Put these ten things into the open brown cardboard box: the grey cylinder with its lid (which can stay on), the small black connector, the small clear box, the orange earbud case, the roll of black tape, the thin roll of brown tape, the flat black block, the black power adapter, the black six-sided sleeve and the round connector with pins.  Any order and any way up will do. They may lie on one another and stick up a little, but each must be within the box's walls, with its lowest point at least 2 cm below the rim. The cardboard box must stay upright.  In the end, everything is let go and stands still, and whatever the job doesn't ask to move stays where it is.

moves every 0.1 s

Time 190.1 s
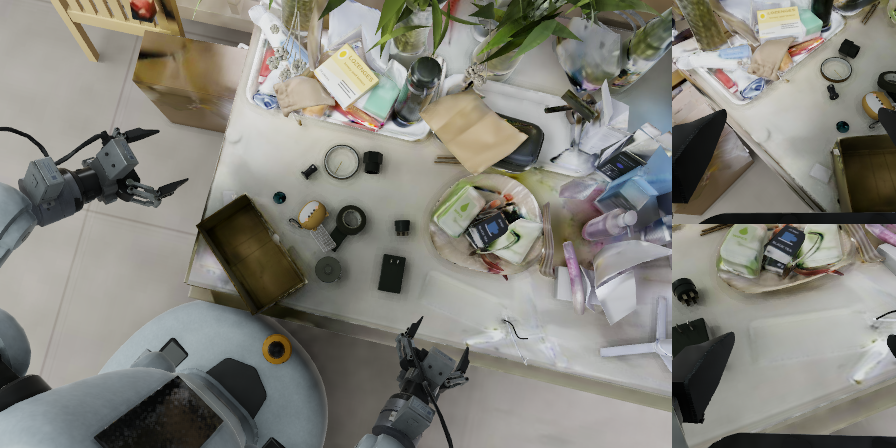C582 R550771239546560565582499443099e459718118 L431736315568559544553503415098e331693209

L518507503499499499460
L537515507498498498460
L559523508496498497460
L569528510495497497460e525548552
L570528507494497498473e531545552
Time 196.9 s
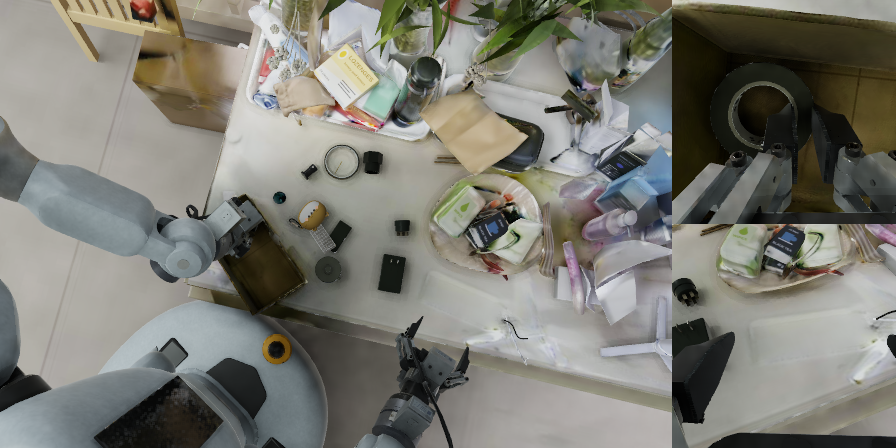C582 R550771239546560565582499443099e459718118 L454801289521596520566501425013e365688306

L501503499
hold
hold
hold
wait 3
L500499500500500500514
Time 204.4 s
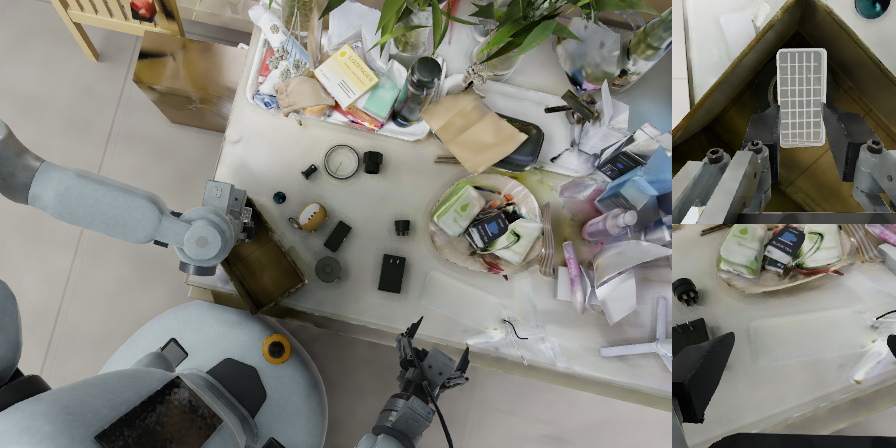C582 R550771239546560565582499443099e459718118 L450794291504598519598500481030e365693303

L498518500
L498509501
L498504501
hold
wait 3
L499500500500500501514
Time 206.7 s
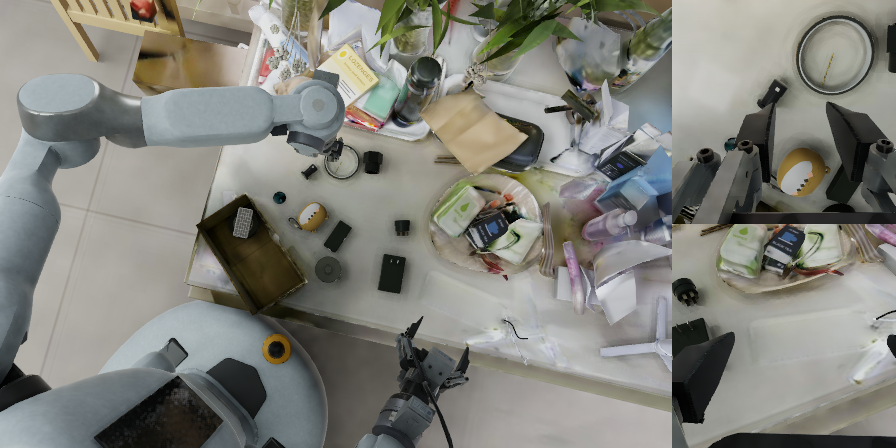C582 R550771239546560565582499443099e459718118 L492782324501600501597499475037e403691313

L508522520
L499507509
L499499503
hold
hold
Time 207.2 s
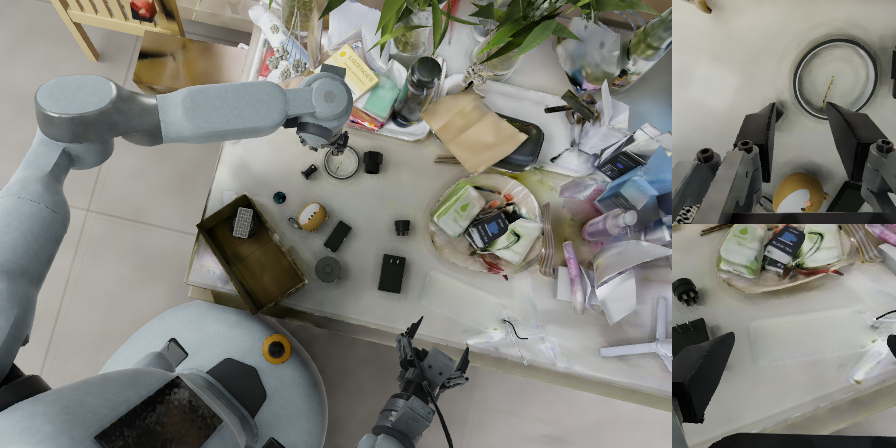C582 R550771239546560565582499443099e459718118 L494788329500600500597500476037e409691313

L500513501500500501485
L500527501500500501485
L498534499500500501489
L496532499
L497523500
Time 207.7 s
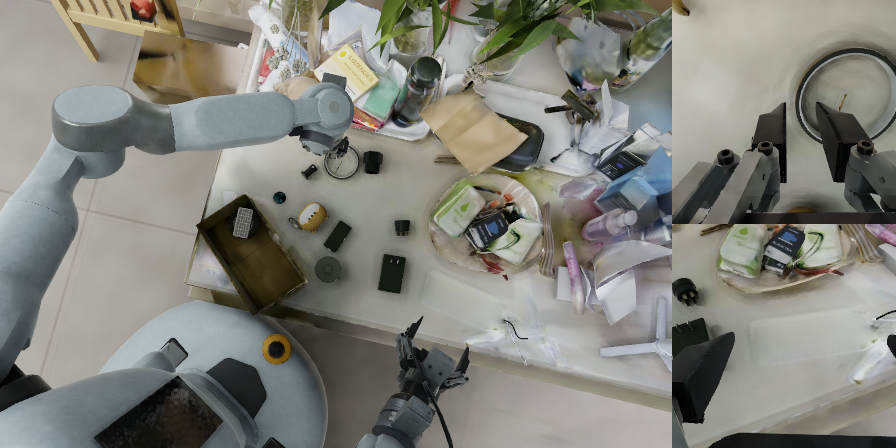C582 R550771239546560565582499443099e459718118 L494799329499600500597501476022e412694310

L498517499
L499509500e504498501
L500504499e502497502
hold
hold
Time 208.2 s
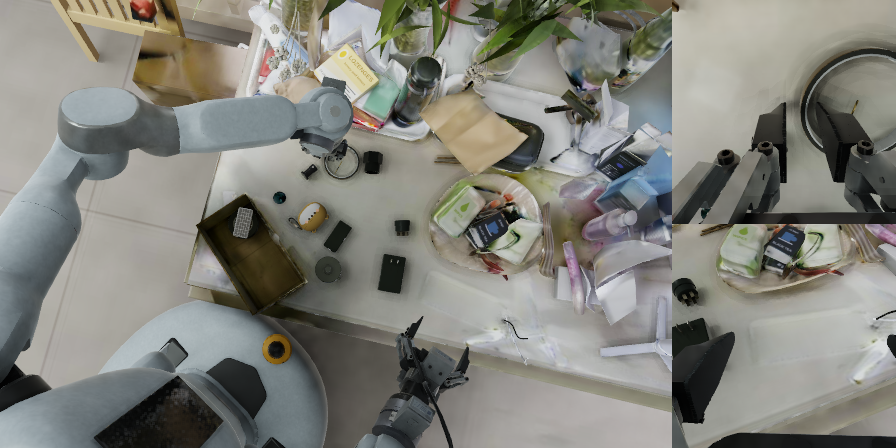C582 R550771239546560565582499443099e459718118 L493804329499600500597501476022e413695310

hold
L501500500500499499478
L501500500500499499478
L500500500499500500487
L499500500499500500495
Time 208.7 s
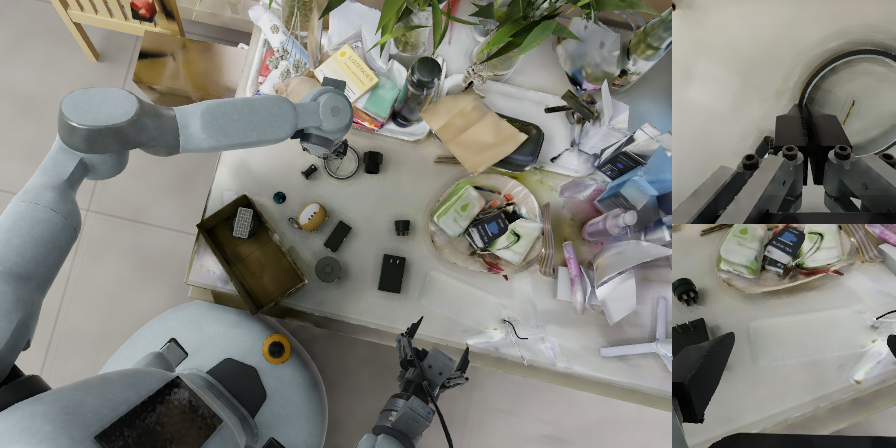C582 R550771239546560565582499443099e459718118 L494803329499600500597501476005e413695310

L499500501500500500495
L500500500500500500495
L500494499
L499488500
L499472499
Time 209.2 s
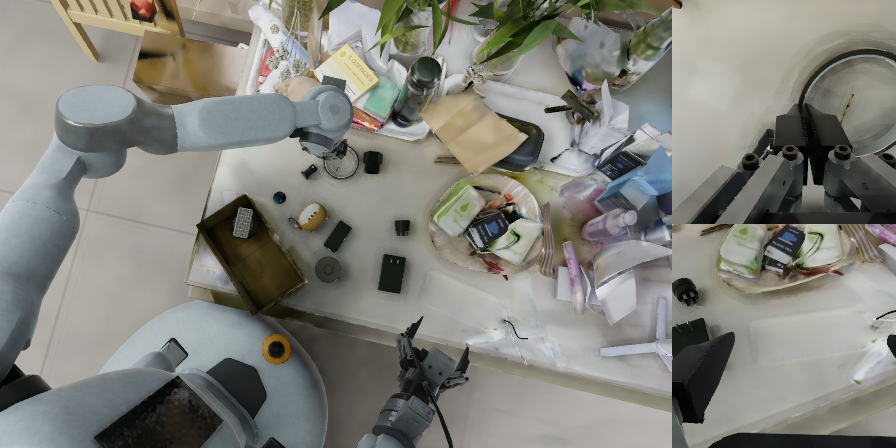C582 R550771239546560565582499443099e459718118 L493800328498600499597501476005e411693311

L499459497500501500495
L493448480500509499496
L485444464500515499496
L477445449500520499496
L477447442500522498496e467472512
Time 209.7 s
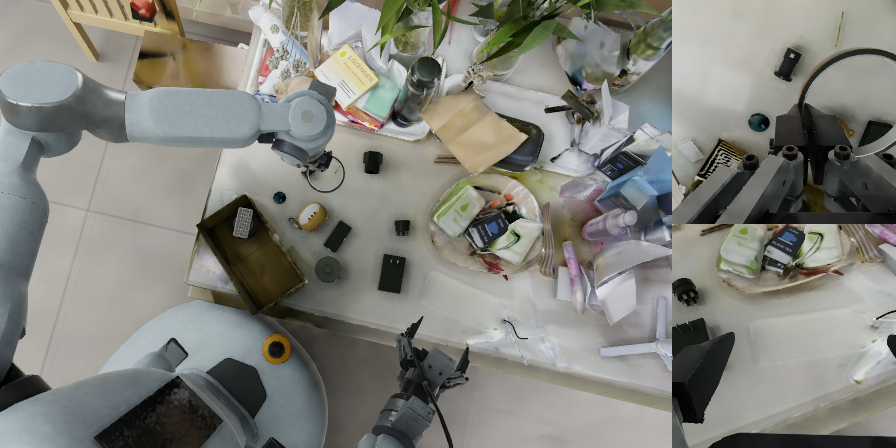C582 R550771239546560565582499443099e459718118 L485775315498600500591501458005e398685316

L474464438499524499496e472475509
L470480438500525500496
L466493435500525500496
L465498435499524500496
L466508437499523501496e491496500
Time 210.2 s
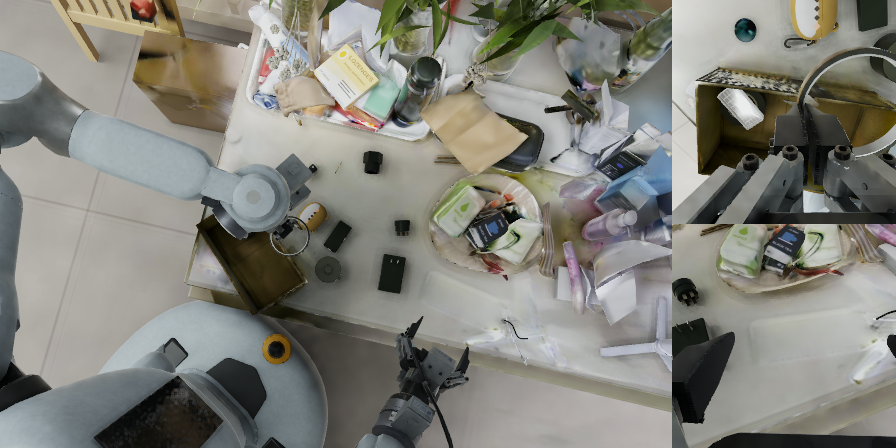C582 R550771239546560565582499443099e459718118 L471768288499600501569501427005e388679317

L469516442499522500496e498498500
L479535462499514500496
L488550481499507501496
L493556494
L495554498e510516494
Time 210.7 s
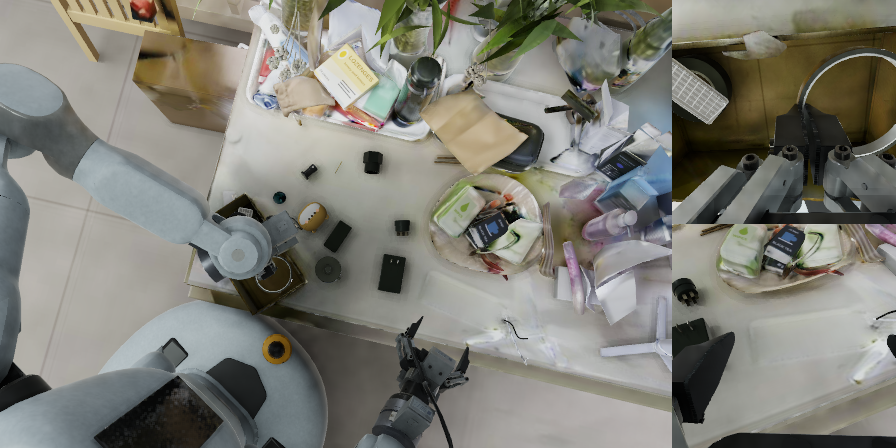C582 R550771239546560565582499443099e459718118 L463789272500600500551500414005e389685315

L496543500e510510497
L496532501
L498521502
L498516500
L499509500
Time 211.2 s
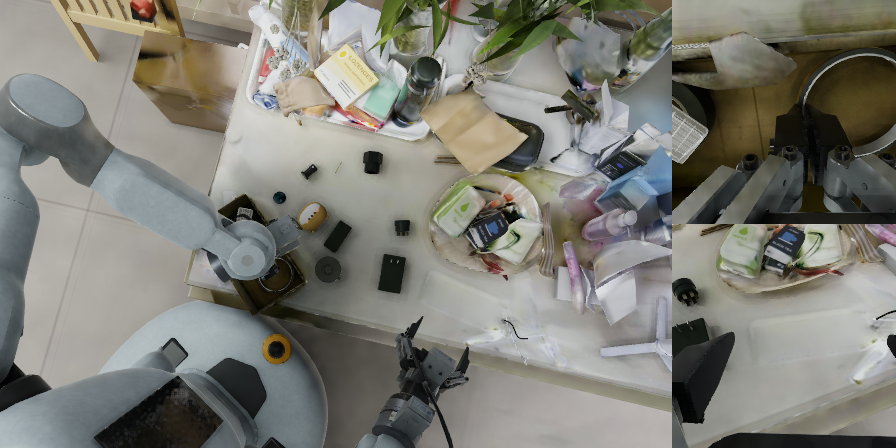C582 R550771239546560565582499443099e459718118 L462801273499600500551501414005e392689313

L499503499e503497502
Le503496502
hold
hold
hold
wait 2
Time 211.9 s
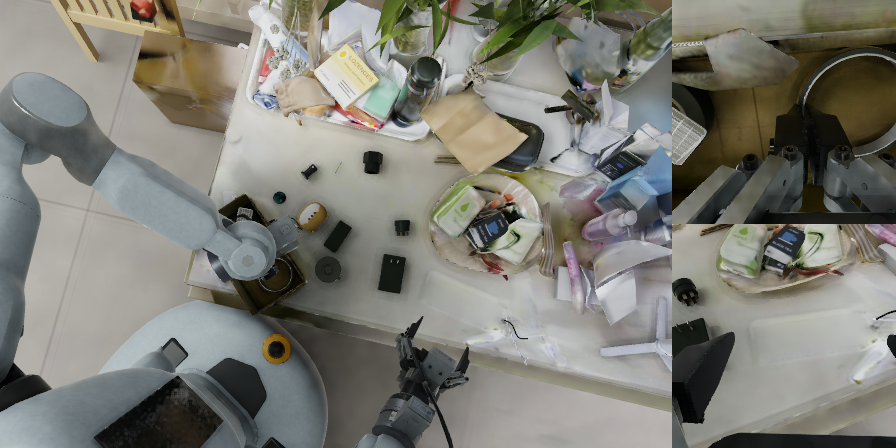C582 R550771239546560565582499443099e459718118 L462802273499600500551501414005e393688314

L500500499500500500514
L500499500500500500508
L500494500500500500505
L499489501
L499476502e498484507
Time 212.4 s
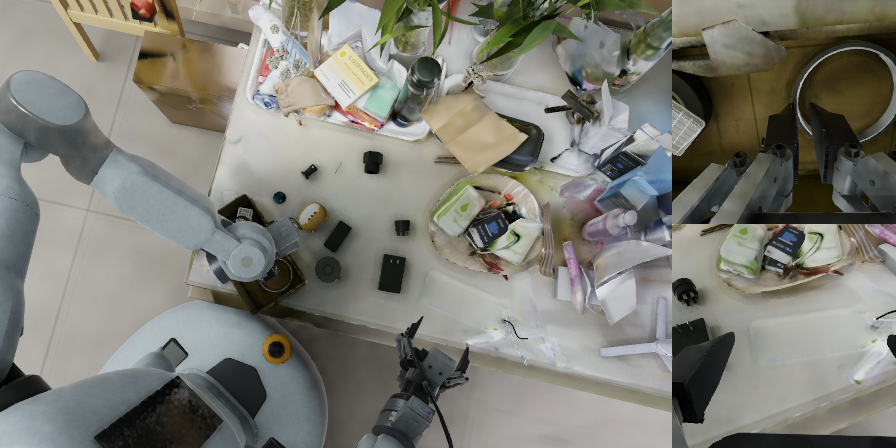C582 R550771239546560565582499443099e459718118 L462799272498600500551501414013e393687315

L500465502e497479509
L504453502501499499500
L505447501
L526454508500491497500
L541465513500484496500
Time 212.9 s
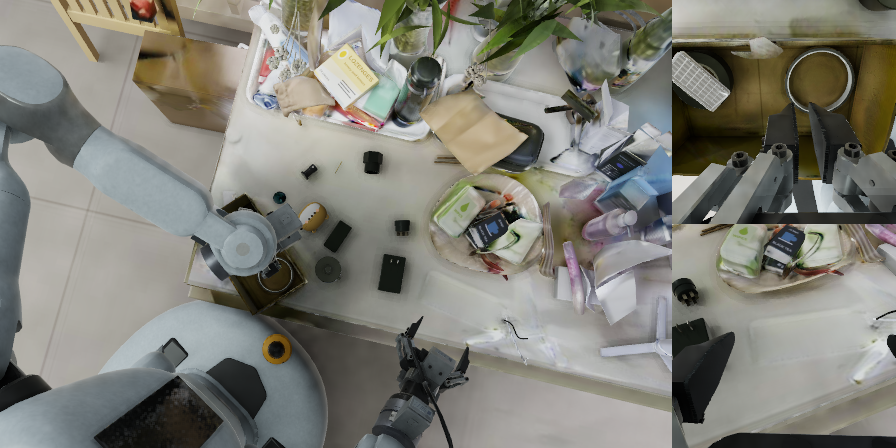C582 R550771239546560565582499443099e459718118 L467777273500600499559499420013e394678318

L554483519501478495500
L561495522501475495500
L561501523499473496500e537507497
L561501523499473496500e536508495
L563500525499473496500
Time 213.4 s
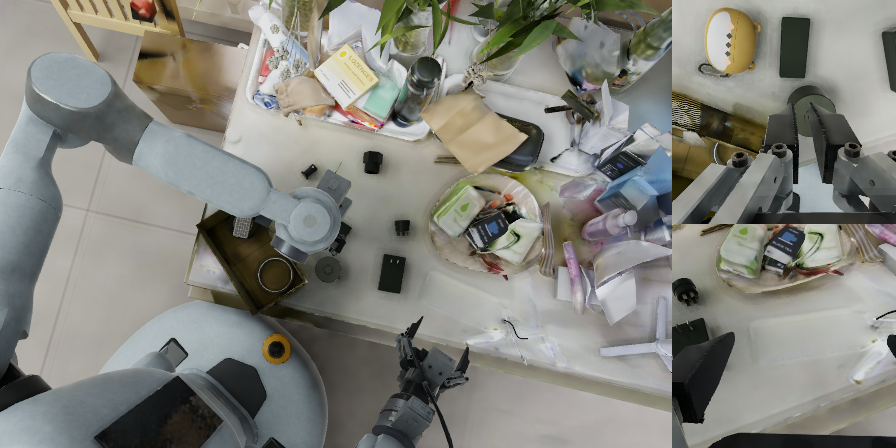C582 R550771239546560565582499443099e459718118 L498774281509600499588492453013e411682316

L562500523498473496500
L562513524497473496500
L563525524497474496500
L553536521497478497500e535533471
L542541518498482498500e530534468
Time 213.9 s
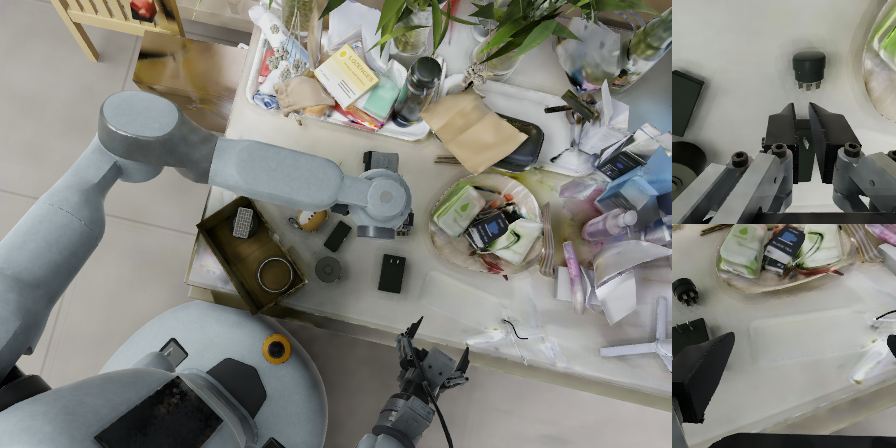C582 R550771239546560565582499443099e459718118 L530783289517599500598483493013e429691307

L519528511498489500500
L503511507499496501500
L500500506
L499500502
L499500502
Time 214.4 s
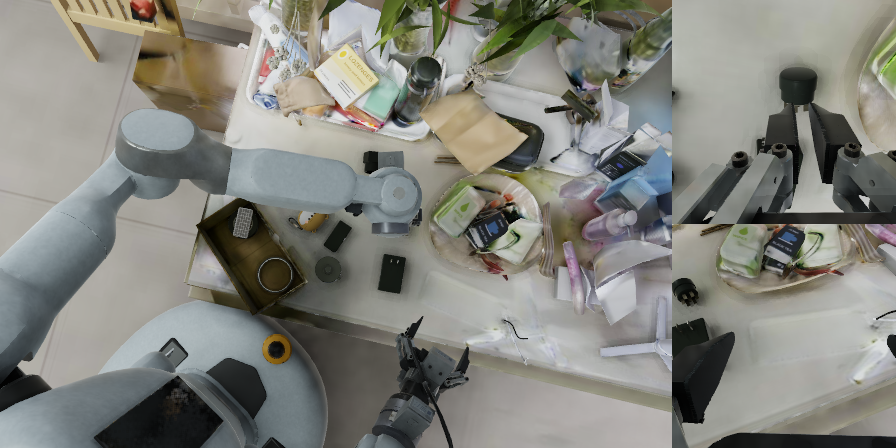C582 R550771239546560565582499443099e459718118 L533788291517599499599483499013e433696303

hold
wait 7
L501507500500499500538
L503515500500499500538
L505524499500500500528
L505529499500500500509
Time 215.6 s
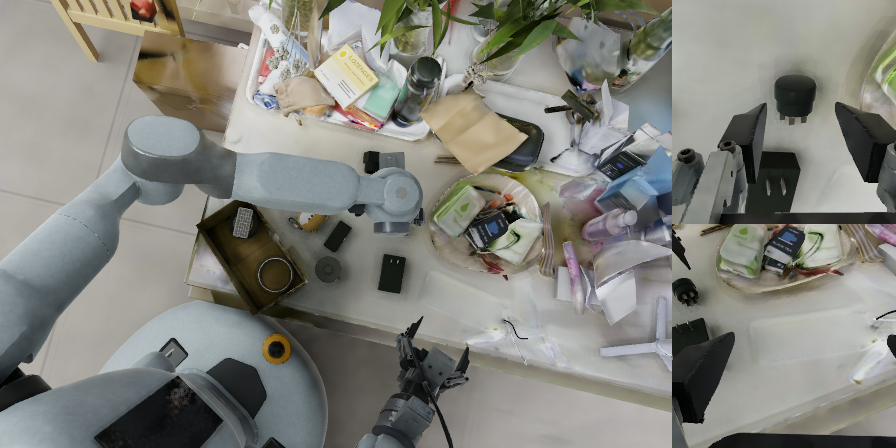C582 R550771239546560565582499443099e459718118 L534793291517598499598483500049e434697301

L502526500e506514485
L500520500e505512488
L502509498
L502502499
hold
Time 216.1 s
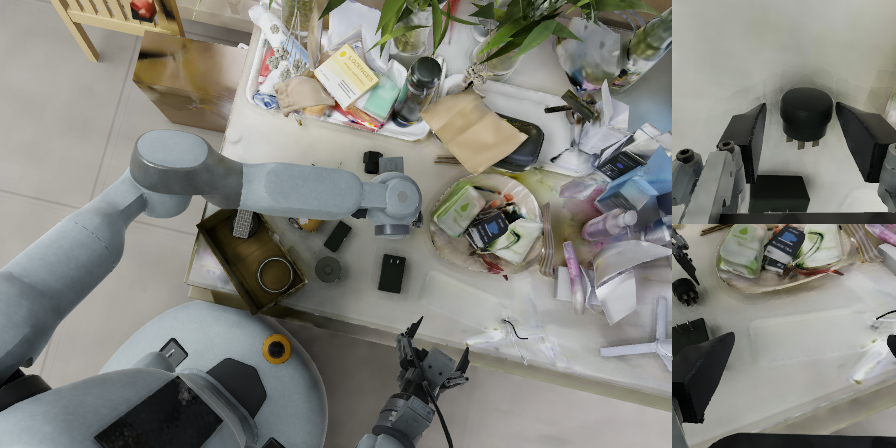C582 R550771239546560565582499443099e459718118 L534801292516599499599484501049e436701297

L502499499
L502499499
L502500499
hold
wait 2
L500499500501501500460
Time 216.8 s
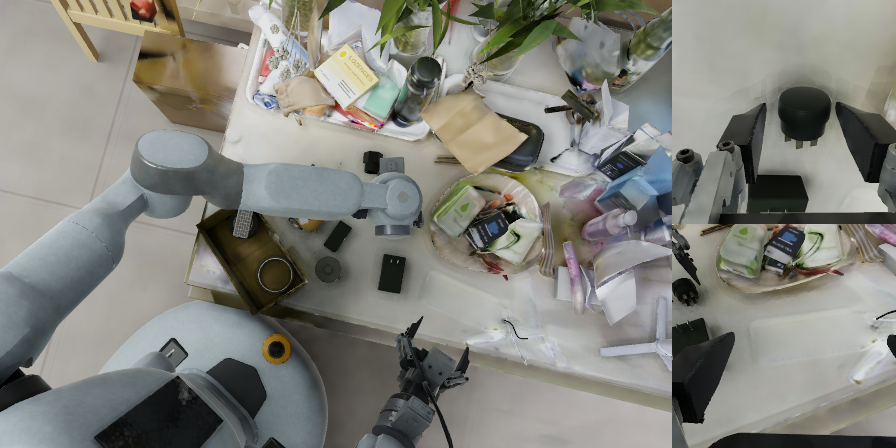C582 R550771239546560565582499443099e459718118 L535801292517599499599483501049e436701297

L500499499500501500460
L500500499500500500460
L499501500500500500467
L500500500500500500467
L500500500500500500467
L496495499
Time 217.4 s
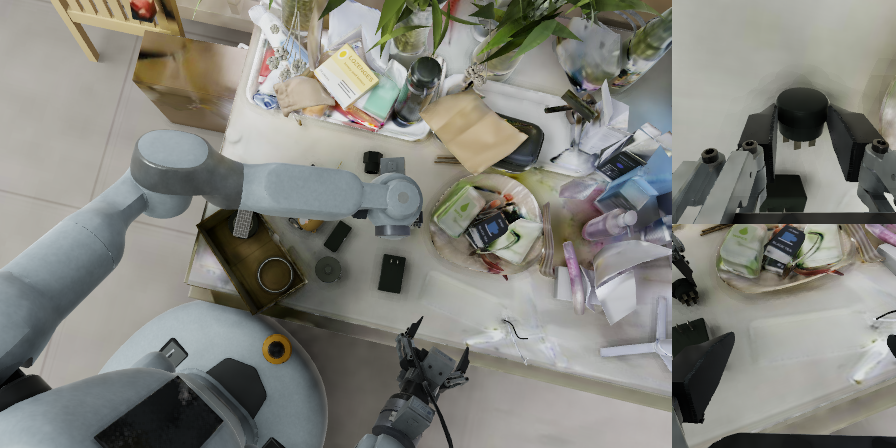C582 R550771239546560565582499443099e459718118 L535800291517599499599483500033e435701298

L493489499500501501490
L472475498501506502490
L454463496501510503490
L440454492501513504490
L438449485500516503490
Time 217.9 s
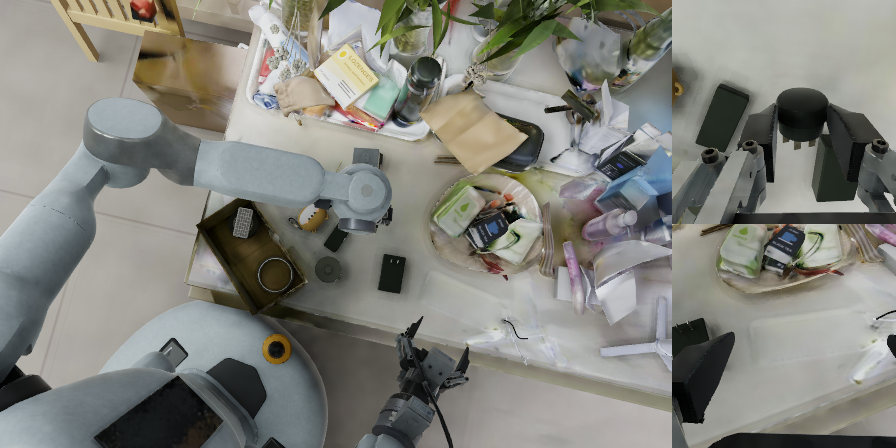C582 R550771239546560565582499443099e459718118 L514785291511599499598489487033e419695308

L436461484500518503490
L433475486501518504490
L431489485500518504490
L432496486499518504490
L431500487499518505490
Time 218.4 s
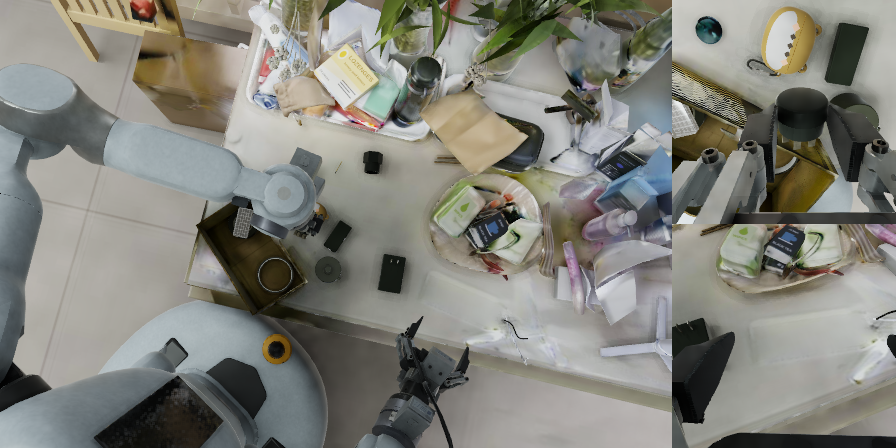C582 R550771239546560565582499443099e459718118 L480776287504600497590496457033e393685315

L431500486499518505490
L431499487499518504490
L431500487498517504490
L440511488498515504490
L448521489498513503490
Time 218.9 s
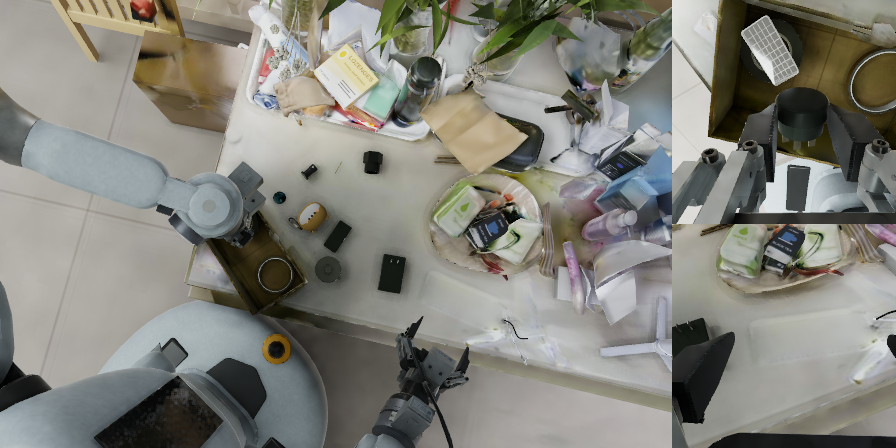C582 R550771239546560565582499443099e459718118 L448779284496600496574500432033e371677314

L469536491498507502490e490500496
L486546495e506512498
L496541499
L495532500
L498522501
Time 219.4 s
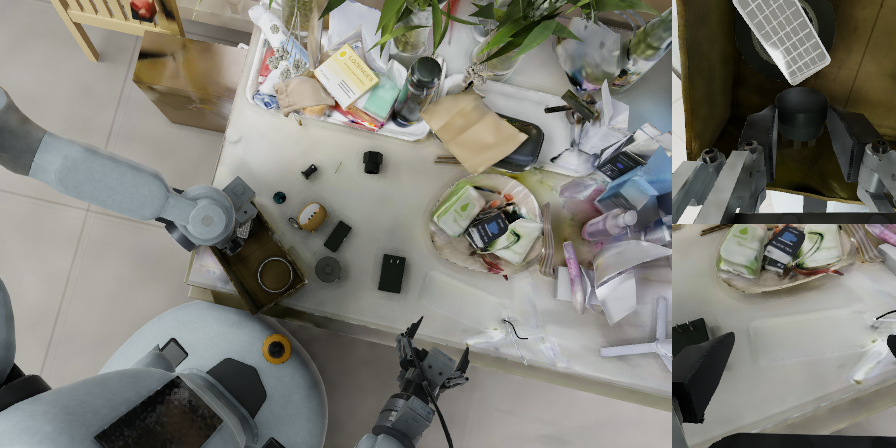C582 R550771239546560565582499443099e459718118 L443796282495600495571500429033e371681312

L497516499
L497509500
L498504499
hold
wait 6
L500499500500500501514
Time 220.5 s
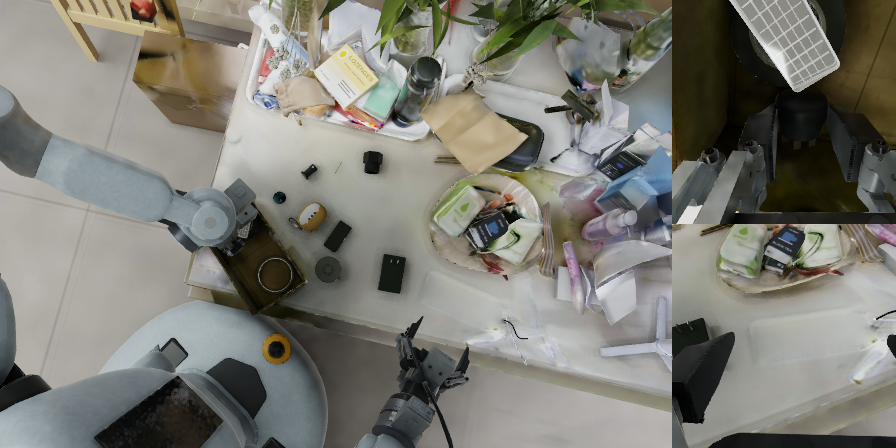C582 R550771239546560565582499443099e459718118 L443800282494600495571501429033e372682312

L500499500500500501508
L500494500500500500506
L499489501
L500475502500501500500
L503464504501502500500
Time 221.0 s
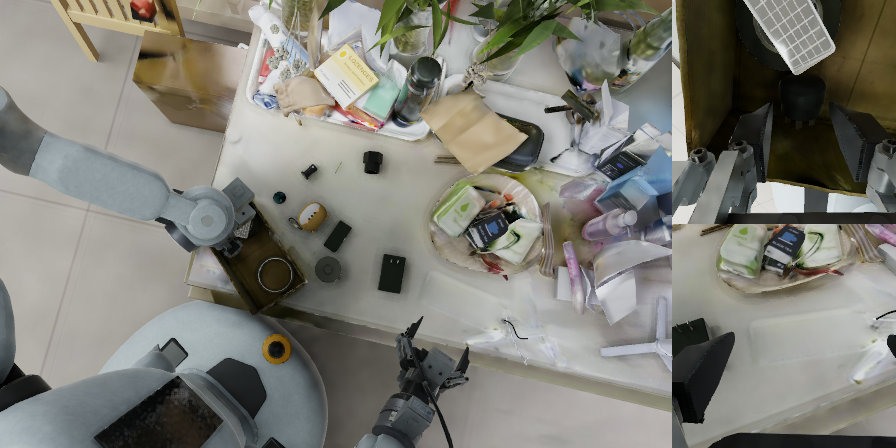C582 R550771239546560565582499443099e459718118 L442793282493600495570501429041e372680313

L514457512501511499500
L520456517501520499500
L524472523502522498500
L523489521501522499500e535464522
L518498518501519500500e550446527
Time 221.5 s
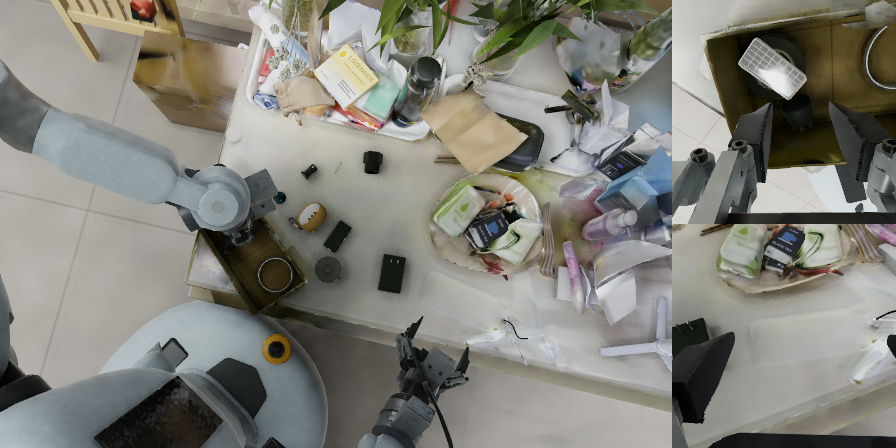C582 R550771239546560565582499443099e459718118 L452780288494600497543500410041e380668318

L514497524503517501500
L512499522502516501500
L514499520502517501500
L515499523502519501500e555452502
L518499524502521501500e556455497
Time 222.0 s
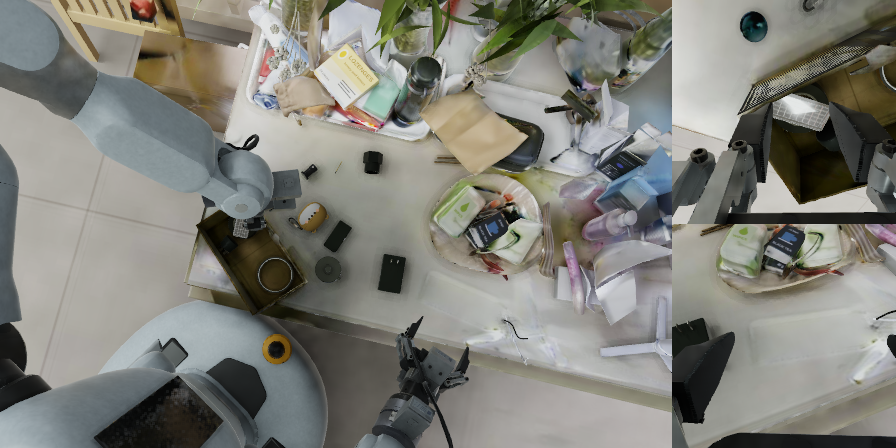C582 R550771239546560565582499443099e459718118 L460780296493600501510501401041e406645323

L522498531503525502500
L525499532502528502500
L527499534502530503500e548477486
L528499535502531503500e549478483
L532501536502532503500
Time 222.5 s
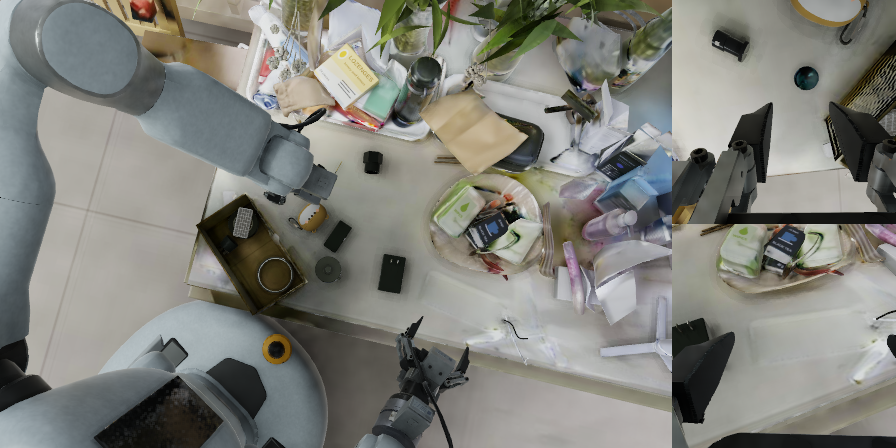C582 R550771239546560565582499443099e459718118 L472780308492599506461502408041e429633318

L530504537502532503500
L527516532502527503500
L522527527501522503500
L511520515500512502500
L503505509
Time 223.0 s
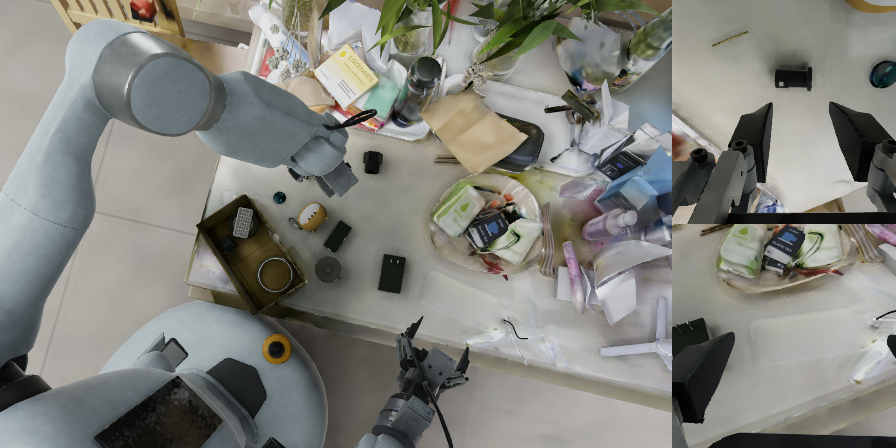C582 R550771239546560565582499443099e459718118 L484788321491599511425500434041e446637310

L501499504
hold
hold
L500512501501499500508
L500525501501499500508
L499530499500500500506e497531504
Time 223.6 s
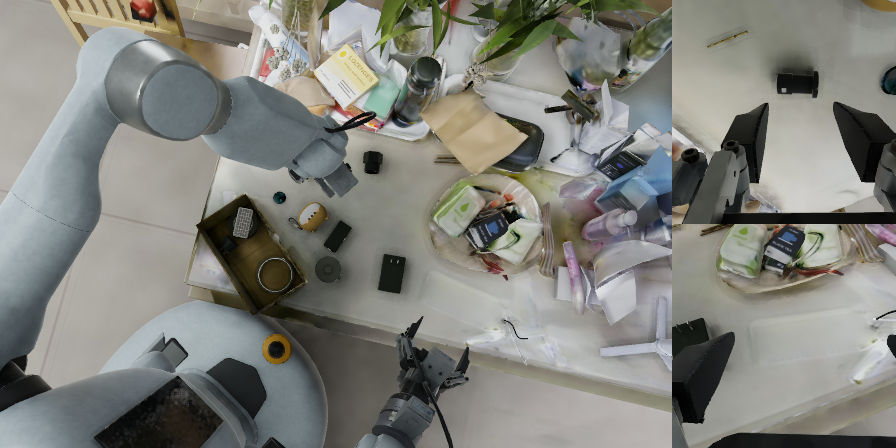C582 R550771239546560565582499443099e459718118 L484793321490599511425500434046e447641310

L500528500e494530505
L501520501
L502515501
L503507502
L503502499
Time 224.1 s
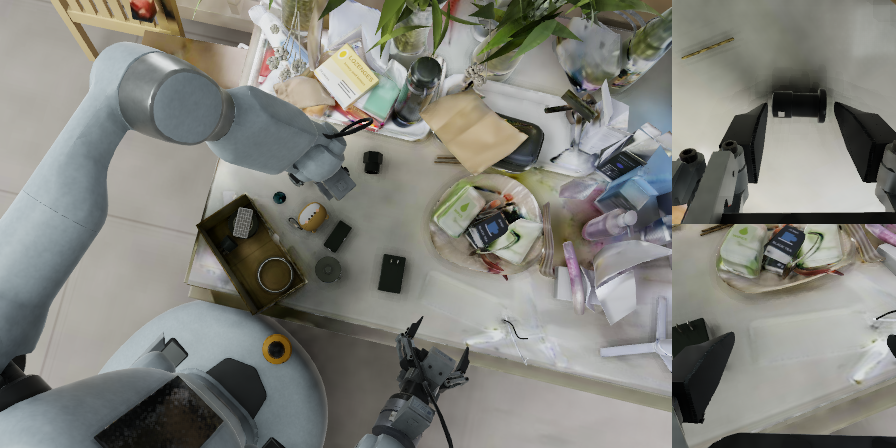C582 R550771239546560565582499443099e459718118 L483803322490599511425500434047e446651311

L503499499
L503499499
L503499499
L503499499
Le496501502
Le496502502
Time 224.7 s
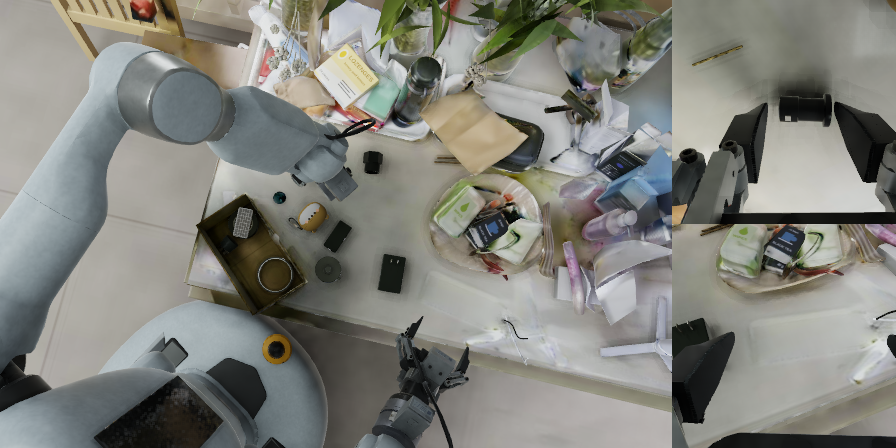C582 R550771239546560565582499443099e459718118 L485802322491599512425501434047e446651311

hold
L496501500
L497501500
L497501500
L498501500
L498501500
L498501500
L498500500
L498500500
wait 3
L499500500500500500460
L499500500500500500460
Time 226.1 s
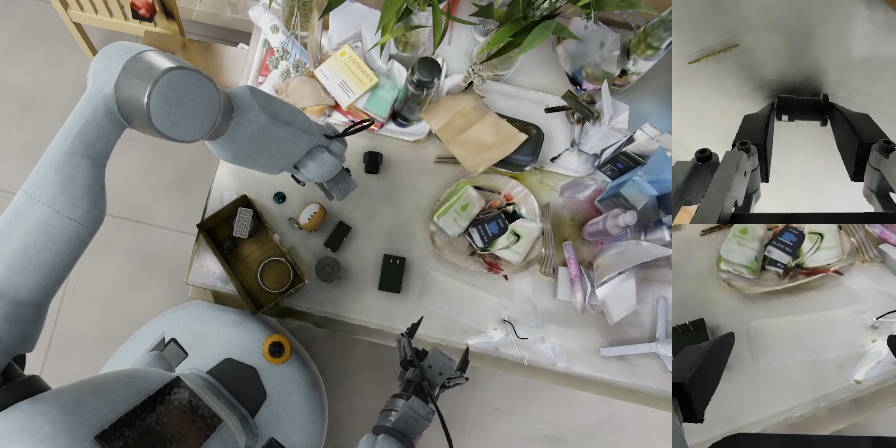C582 R550771239546560565582499443099e459718118 L484803321491599511425501434038e445651312

L500500500500500500463
L500500500500500500468
L500500501500500500468
L500500501500500500468
L500495499
L500489498500498500490
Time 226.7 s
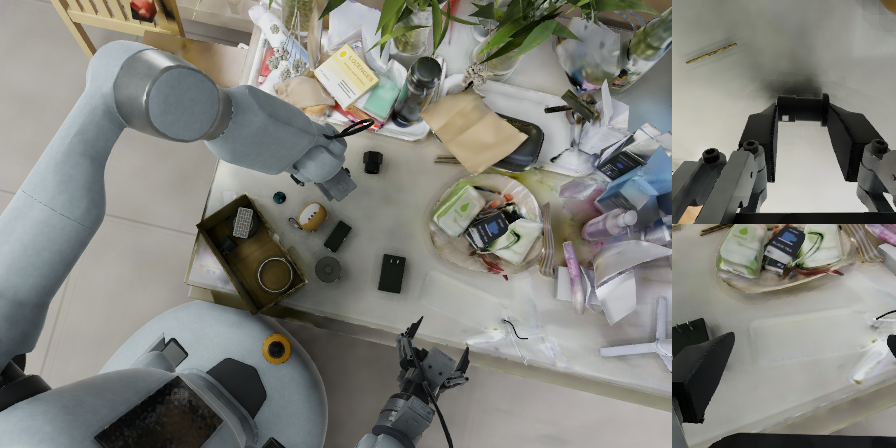C582 R550771239546560565582499443099e459718118 L484801321490599511425500434033e444650312

L492474483499489500490
L486462468497481499490
L481457454496477500490
L479456449496475501490
L481462450496477501490
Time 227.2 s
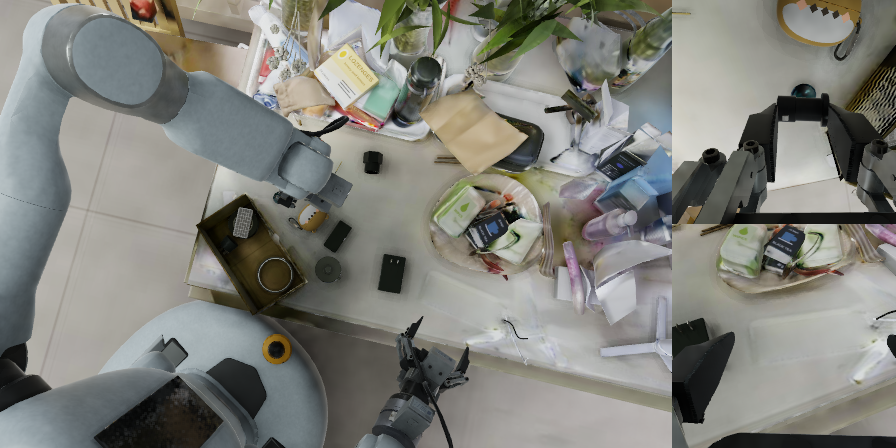C582 R550771239546560565582499443099e459718118 L476784306487599503453497412033e433639317

L483468459497480501490e503461492
L480481462498481503490e505475493
L479490462498480504490
L477499457498477504490
L478503455498476504490e507500497
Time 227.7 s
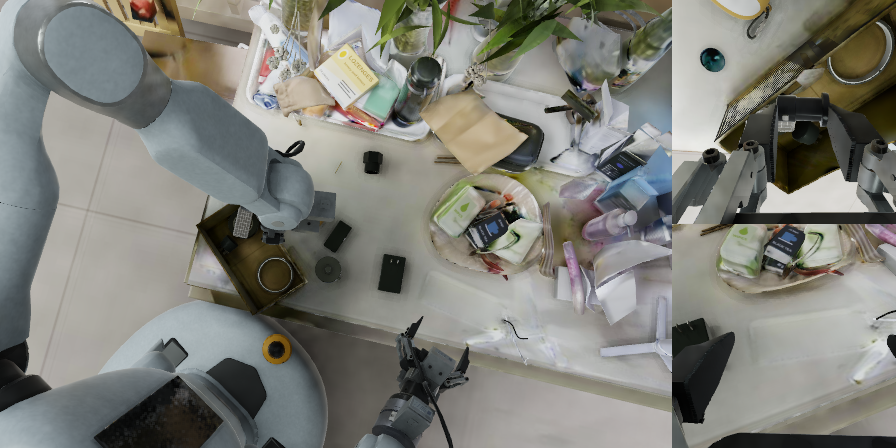C582 R550771239546560565582499443099e459718118 L466775283484598492498491400033e433631316

L475518449497474506490e517513496
L473531450498472508490
L472543452499474508490
L475548456499477507490
L486539475499487505490e490554506
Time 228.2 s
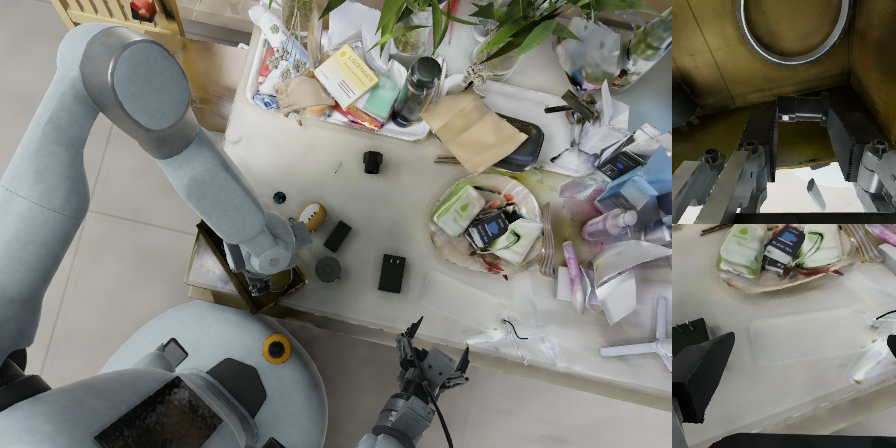C582 R550771239546560565582499443099e459718118 L455791260479596480541490409033e439645315

L495530494500496502490e483544506
L504521502
L501515501
L501508502
L501503501e495506501
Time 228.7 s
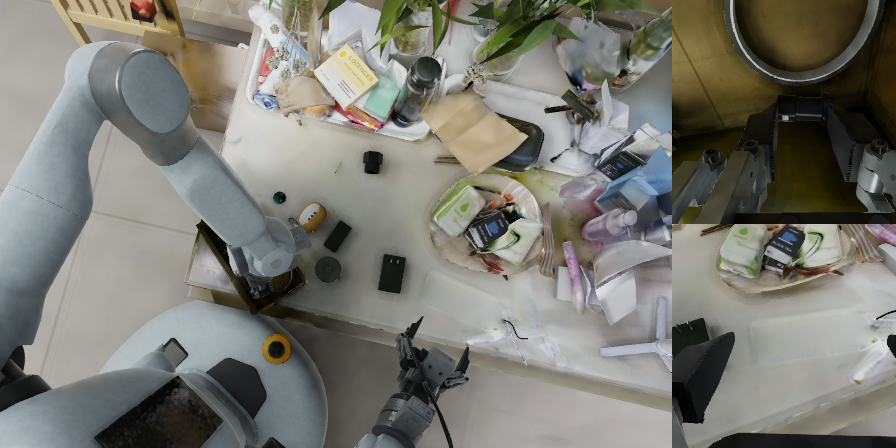C582 R550771239546560565582499443099e459718118 L454801259478595479544491411033e436658316

Le495505502
hold
hold
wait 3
L500500500500500500514
L500499500500500500507
